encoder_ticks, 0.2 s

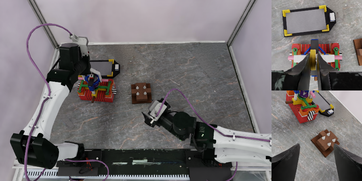R joints 74 51 32 10 26 -15, 164 -21 240, 67 73 -13, 73 -60 33, 60. L joints -9 73 71 -32 -3 -2, 369 253 262, 83 -8 -56, -10 -99 -1, 9. Camera -172 6 956, 50 3 -86, 1 -100 -3
2895,2628,2413,2158,2348,1876,60,1945,2883,2856,1685,2018,2031,9

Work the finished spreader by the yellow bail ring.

2895,2628,2413,2158,2348,1876,60,1945,2881,2858,1714,2019,2030,0
